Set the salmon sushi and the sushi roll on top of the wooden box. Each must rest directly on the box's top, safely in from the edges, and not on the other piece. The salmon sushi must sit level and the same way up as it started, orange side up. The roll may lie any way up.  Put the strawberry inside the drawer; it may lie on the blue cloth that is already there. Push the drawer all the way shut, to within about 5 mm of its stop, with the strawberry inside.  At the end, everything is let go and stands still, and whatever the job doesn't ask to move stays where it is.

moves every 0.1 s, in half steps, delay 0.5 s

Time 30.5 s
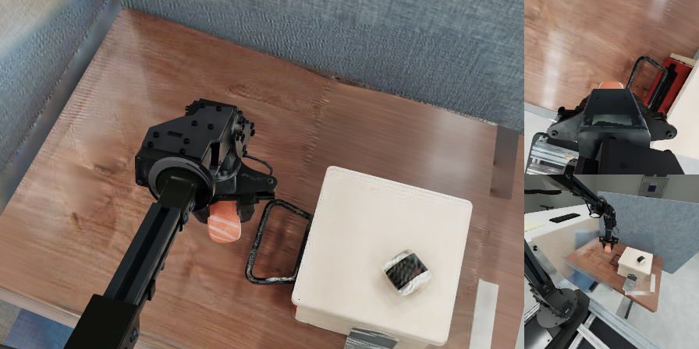C565 R497661317501600498400501497030

R536540492497506504490
R509540497
R500536502
R498526500
R496520499
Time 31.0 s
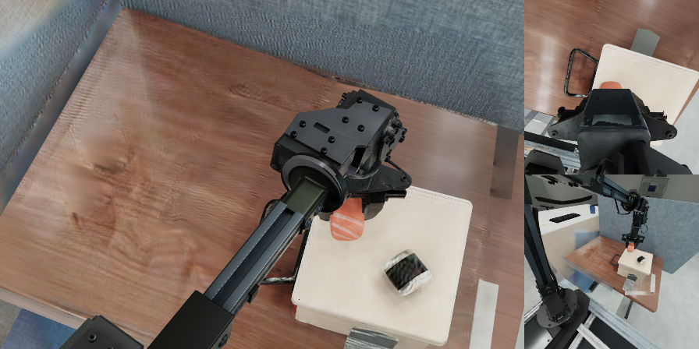C565 R524657314501600499400501501030

R496514499500500502517
R498512500500500502517
R496510499500500502513
R496510499
R496510499
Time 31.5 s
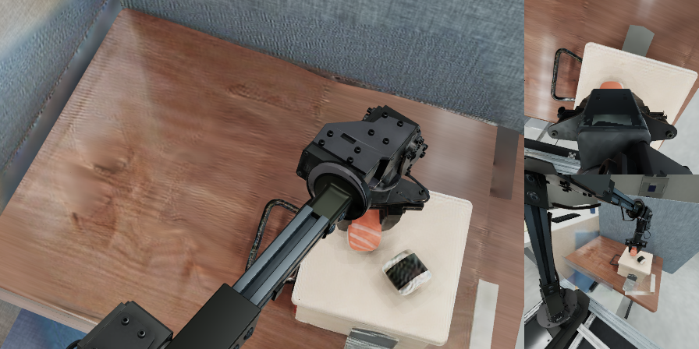C565 R525661314501600498400501501030

R496510499
R498506500
R498504500
hold
hold
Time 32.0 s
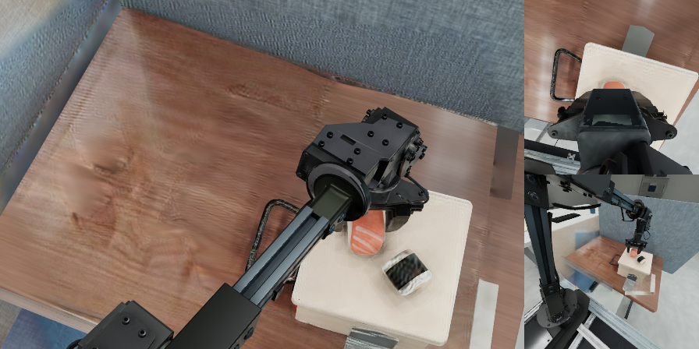C565 R525662314501600499400501501046

hold
hold
R500482500
R498464500
R483440505500500498510
